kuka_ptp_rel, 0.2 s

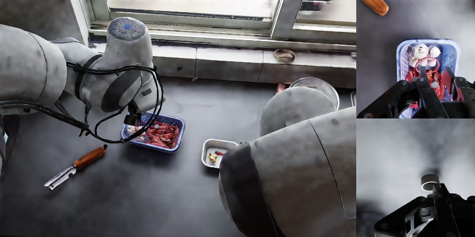R joints -124 -27 136 -161 -17 209 39, 446 -219 25, 46 -2 -89, 6 100 1, 2. L joints -11 13 -11 -133 6 146 72, 483 108 93, 0 3 -100, 99 -17 -1, 28. Camera 3 -32 966, 48 4 -87, 8 -100 0

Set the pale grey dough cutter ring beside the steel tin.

R: GRIP(0.3)
L: PTP_REL {A1 0.06, A2 -0.08, A3 -0.02, A4 0.00, A5 -0.10, A6 -0.15, A7 0.08}
L: GRIP(28.1)
